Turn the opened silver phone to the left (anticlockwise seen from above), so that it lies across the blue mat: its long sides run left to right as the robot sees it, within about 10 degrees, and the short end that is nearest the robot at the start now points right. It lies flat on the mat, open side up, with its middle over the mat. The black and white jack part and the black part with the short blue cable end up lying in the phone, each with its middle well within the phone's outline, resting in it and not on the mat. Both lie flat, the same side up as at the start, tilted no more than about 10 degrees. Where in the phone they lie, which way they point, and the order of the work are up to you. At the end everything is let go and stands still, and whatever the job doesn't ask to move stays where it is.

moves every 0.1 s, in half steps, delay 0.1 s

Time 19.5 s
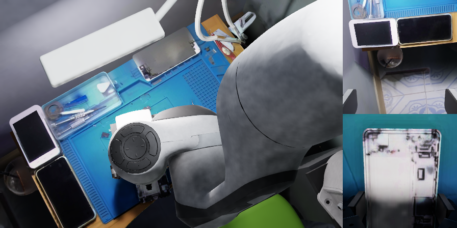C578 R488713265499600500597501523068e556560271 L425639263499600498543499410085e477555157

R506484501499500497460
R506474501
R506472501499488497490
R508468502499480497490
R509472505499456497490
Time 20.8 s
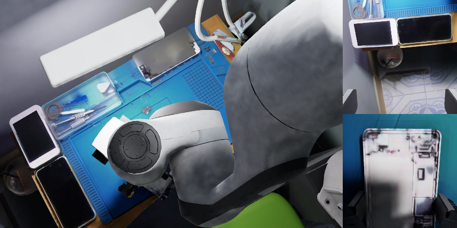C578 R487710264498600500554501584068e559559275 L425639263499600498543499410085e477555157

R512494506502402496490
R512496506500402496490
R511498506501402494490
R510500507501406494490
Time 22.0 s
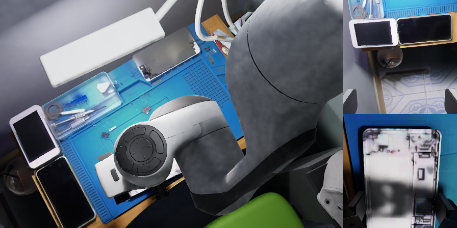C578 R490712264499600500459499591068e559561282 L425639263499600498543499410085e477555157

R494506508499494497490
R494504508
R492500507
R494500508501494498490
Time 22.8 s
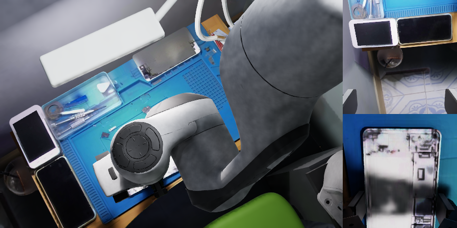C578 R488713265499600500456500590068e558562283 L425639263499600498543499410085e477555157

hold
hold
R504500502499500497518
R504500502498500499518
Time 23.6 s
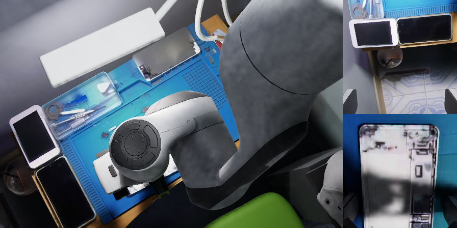C578 R489714266501600500456500590085e558563284 L425639263499600498543499410085e477555157

R497472492
R498456495
R498440499501506503500
R500430504503510504500
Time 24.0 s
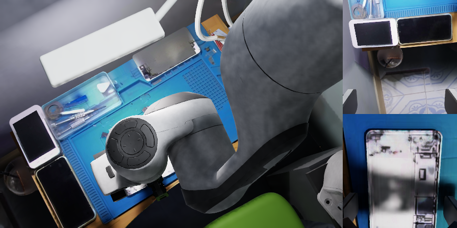C578 R488711265501600498456502590085e560562284 L425639263499600498543499410085e477555157

R502440510504526505481
R504454513505540503481
R503472515505560503467
R497484514504578505477
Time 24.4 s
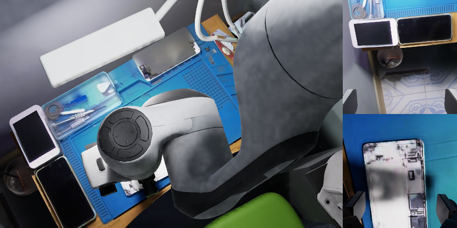C578 R485704266499600497467502595067e564559281 L425639263499600498543499410085e477555157

R488490519505590507467
R476492519504596509477
R463490519505598512485
R455488517505600512495
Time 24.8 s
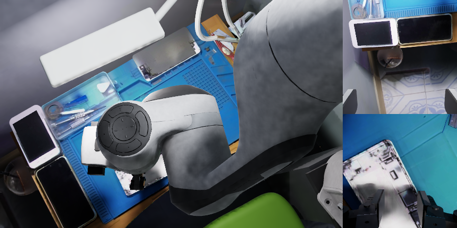C578 R484704269498600499508501600032e563558279 L425639263499600498543499410085e477555157

R451486517507600513500
R449488516507600513500
R449490516507600513500
R449492516508600511500
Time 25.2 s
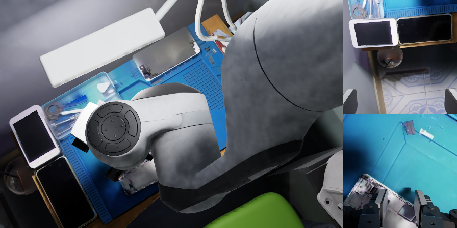C578 R478703273496600504554499584029e561559276 L425639263499600498543499410085e477555157

R449494516509600509500
R448496518510600507500
R448496518511600508500
R450496519512600506500
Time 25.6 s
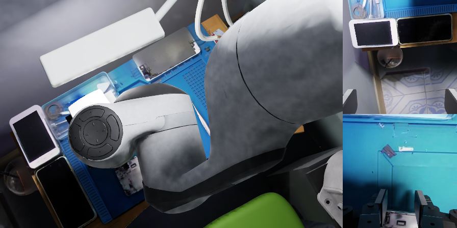C578 R473703275496600509588499548029e557560273 L425639263499600498543499410085e477555157

R455496517512594506500
R459496515512590504500
R463496510511574506500
R469494507509560505500
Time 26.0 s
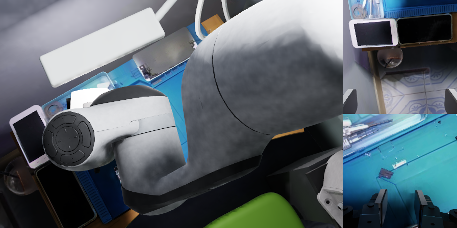C578 R468703278501599514600498505029e553562271 L425639263499600498543499410085e477555157

R475494500507540504500
R481492497504526505500
R484490496503516504500
R487490495503512504500
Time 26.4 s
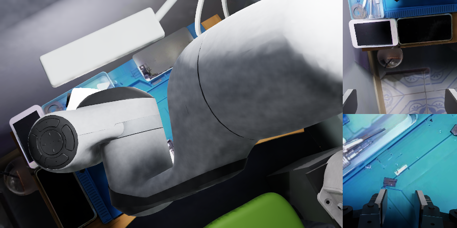C578 R466704279504599516599498488029e551564270 L425639263499600498543499410085e477555157

R489490494503510504500
R488488494502508505500
R490490493503506504500
R494492495
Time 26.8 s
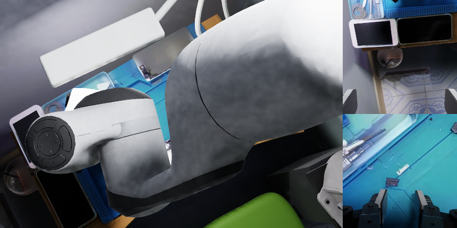C578 R465704279504598517599499484029e551564270 L425639263499600498543499410085e477555157

R498494499
R501496503
R503496504
R503496504
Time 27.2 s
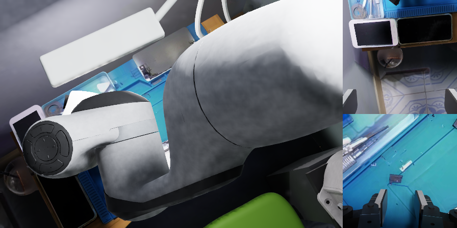C578 R465703278504598517598500483029e550564269 L425639263499600498543499410085e477555157

R502496501
R503496499
R503496499
R503496499
R503498499
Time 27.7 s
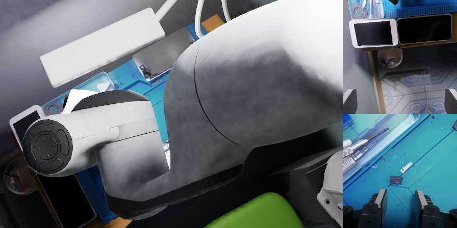C578 R464703279503598518598500482029e551564269 L425639263499600498543499410085e477555157

R504500500
R505500498
R505500498
R505500498
R504500500
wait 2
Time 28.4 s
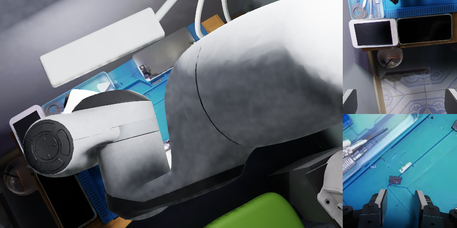C578 R465703279503598518598500483029e551564269 L425639263499600498543499410085e477555157

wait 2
R498502504497502501500
R497506505
R497518514497508501500
R496528521497510501500
R494528520497510501500
R492536520499512502500
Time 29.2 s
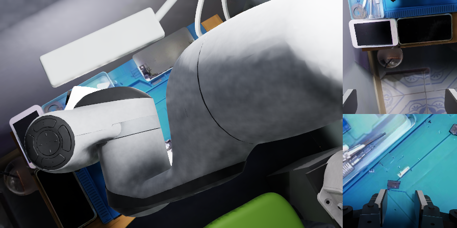C578 R466703281504598518598499481029e551564270 L425639263499600498543499410085e477555157

R486538518499512502500
R483538516499512502500
R478538516498510504500
R476532512498510504500
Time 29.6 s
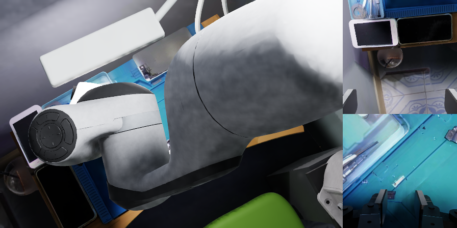C578 R467706283506598517597498478029e550565271 L425639263499600498543499410085e477555157

R474532511499510506500
R473532513499510506500
R474530511499508506500
R473528509500506504500
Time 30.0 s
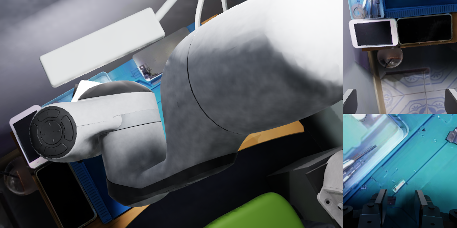C578 R467707284507598517597498475029e549566271 L425639263499600498543499410085e477555157

R474526507500506504500
R473526504499506506500
R475524505499504506500
R475524505499504506500
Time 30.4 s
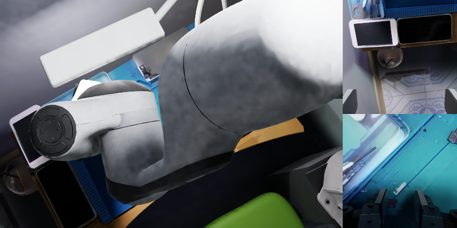C578 R467708284507598517597498474029e548567271 L425639263499600498543499410085e477555157

R477522506500504504500
R477522506500504504500
R475520505500504504500
R475520505500504504500
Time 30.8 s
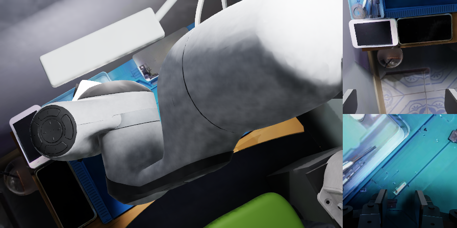C578 R467709284507598517597498474029e547567272 L425639263499600498543499410085e477555157

R479518505
R485514503
R491508500
R496504498
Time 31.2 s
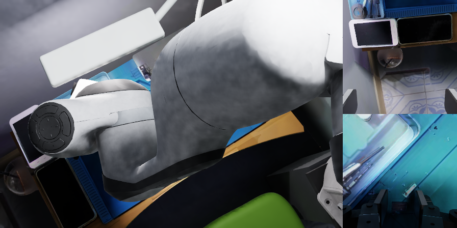C578 R464711285506599516596499472029e546569272 L425639263499600498543499410085e477555157

hold
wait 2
R499500497
R499498497
R499498497500500500471
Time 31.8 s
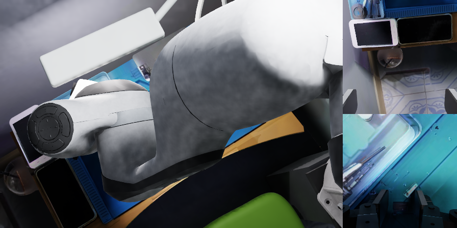C578 R464711285506598516596499472029e545569272 L425639263499600498543499410085e477555157

R499498497500500500471
R499498497500500500475
R504500497500500500484
R504500497500498500485
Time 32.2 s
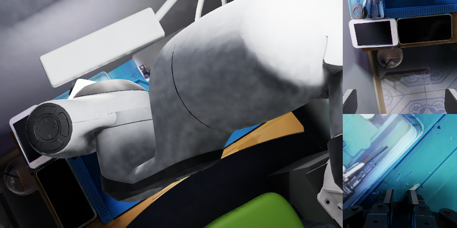C578 R464711285505598517596500472015e546569272 L425639263499600498543499410085e477555157

R504500497500498500485
R504500497
R504500497
R504500497
R504500497
R504500497
R504500497
R504496497
R504490497
R504474497
R505458496
R515446485500490500490
R527438478500480500490
R550444461501468498490
R571454447501462498490
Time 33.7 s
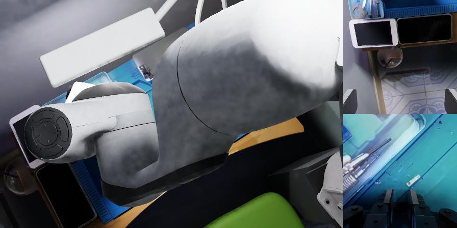C578 R463708282503599517597501477015e547567271 L425639263499600498543499410085e477555157

R564464459501470498490
R571472456501468498490
R571474456500464500490
R559476465502470501490
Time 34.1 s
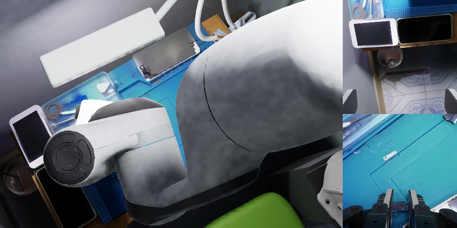C578 R471706274502599517600500492015e552563268 L425639263499600498543499410085e477555157

R558476467502470501490
R553476471503472499490
R548478473502474501490
R543478477502476501490
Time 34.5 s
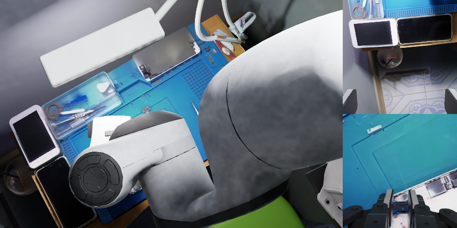C578 R477705267499599516600500506015e556560266 L425639263499600498543499410085e477555157

R533480488502482501490
R529482492503484499490
R524484497503484499490
R522486496502484501490
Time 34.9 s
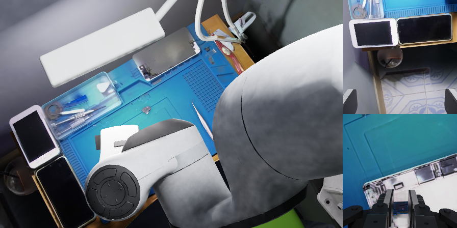C578 R481705263498599516599500514015e558558265 L425639263499600498543499410085e477555157

R522488496502484501490
R522490496502484501490
R520490501503486499490
R516492504503490499490
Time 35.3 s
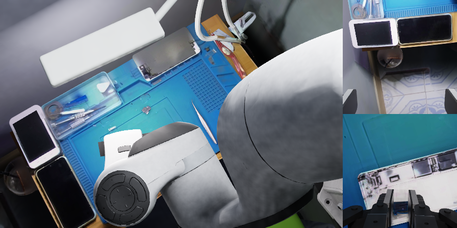C578 R483706261497599516598500519015e558558265 L425639263499600498543499410085e477555157

R511490508502492501490
R507488508502494501490
R506488510
R508486511
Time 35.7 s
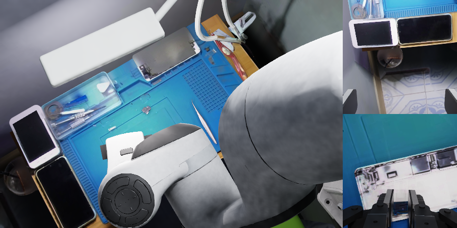C578 R484707261497599516598500522015e559558264 L425639263499600498543499410085e477555157

R506486510
R507486513
R505486512
R506488510
R506492510
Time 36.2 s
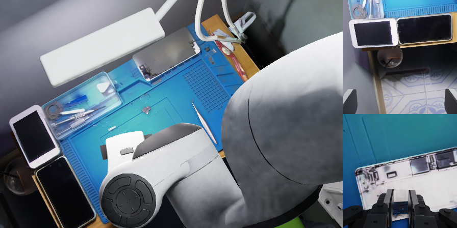C578 R484706261496599516597500523015e559558264 L425639263499600498543499410085e477555157

R505496507
R502500505
hold
hold
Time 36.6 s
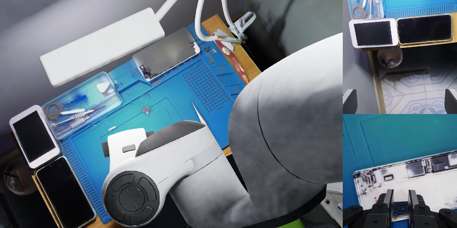C578 R485705262496599516597500524015e561557264 L425639263499600498543499410085e477555157

hold
hold
hold
hold
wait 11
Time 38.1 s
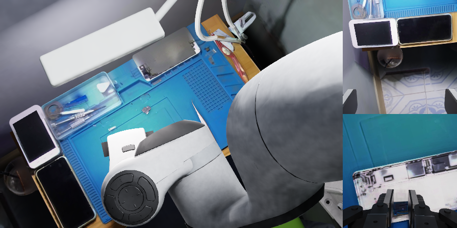C578 R485705262496599516597500524015e560557264 L425639263499600498543499410085e477555157

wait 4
R503502499
R503506499
R501510498
R501518498
R500522500
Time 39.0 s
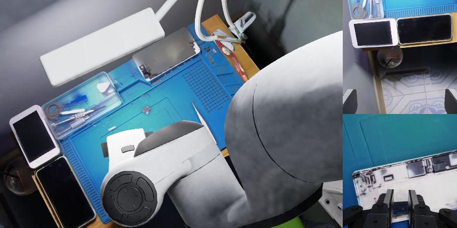C578 R485706262497599516597499524015e560557265 L425639263499600498543499410085e477555157

R498524499
R496522500
R493518501
R493512501500504504490
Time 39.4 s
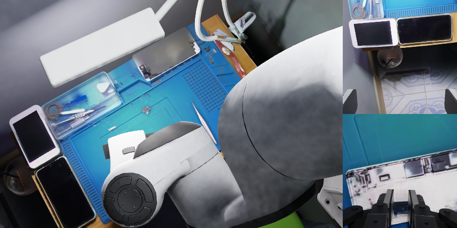C578 R486709262498599517597498525015e558559265 L425639263499600498543499410085e477555157

R492508498500504504490
R492504498499504506490
R493502496499502506514
R492500498499502506509
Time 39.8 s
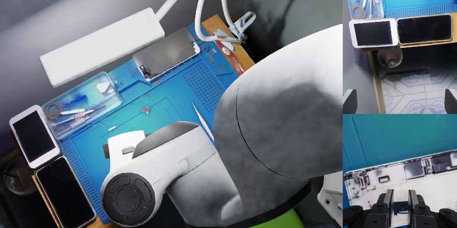C578 R485710262498599517597497524015e557559265 L425639263499600498543499410085e477555157

R493498496499502506509
R495496497
R499484497
R500472500
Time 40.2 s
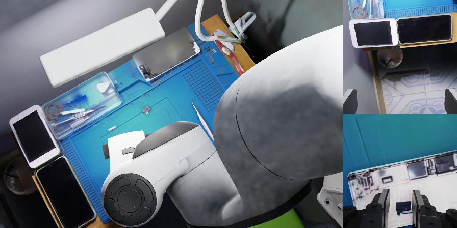C578 R485710262497599517597499524025e557559265 L425639263499600498543499410085e477555157

R502460510499494502500
R504450518499486502500
R514454546500470500508
R526462572498460499508
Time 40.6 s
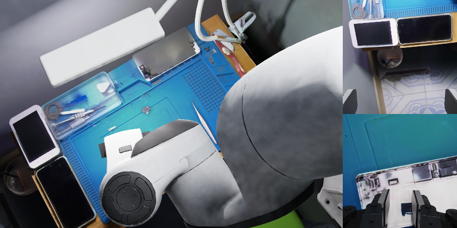C578 R483707263495598517596500527026e558558265 L425639263499600498543499410085e477555157

R536474591499454497505
R538482596498452499500
R535486572497462501500
R530488563497464501500
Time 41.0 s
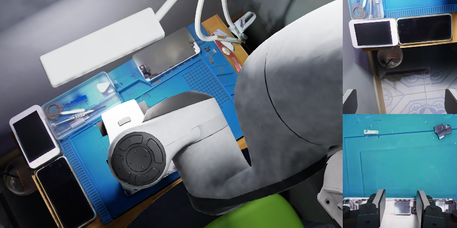C578 R485704276493598516589499546033e562556269 L425639263499600498543499410085e477555157

R526488554499466502500
R523486550499466502500
R523486546499470502500
R523486539499474502500
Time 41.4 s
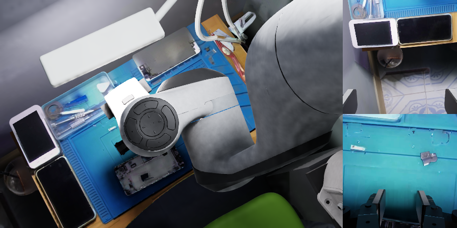C578 R487704285491599514581499559033e564556272 L425639263499600498543499410085e477555157

R520488531499476502500
R520488522499480502500
R519488516499480502500
R517488515499482502500
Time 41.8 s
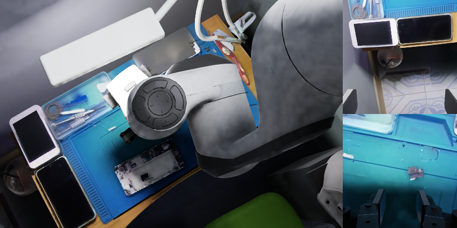C578 R488704290489598514574499567033e565556275 L425639263499600498543499410085e477555157

R517488515499482502500
R515488510497486501500
R514488507497488501500
R514488503497490501500
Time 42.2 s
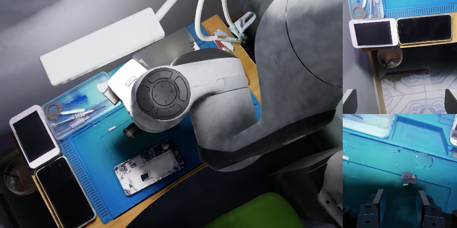C578 R488704293488598513570499572033e566556276 L425639263499600498543499410085e477555157

R513490500497492501500
R513490498
R513490496
R513490496
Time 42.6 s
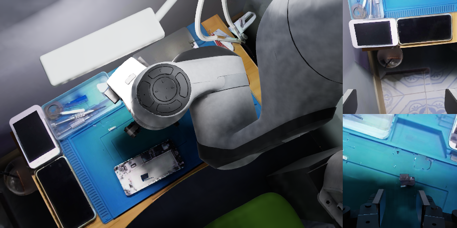C578 R488704293488599513567498574033e566556276 L425639263499600498543499410085e477555157

R513490496
R513490498
R509490500
R506492501
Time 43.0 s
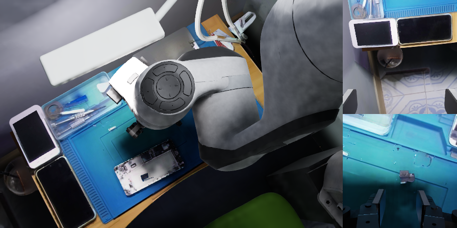C578 R489703293488599511567500574033e567556276 L425639263499600498543499410085e477555157

R503496499
hold
hold
R496504498
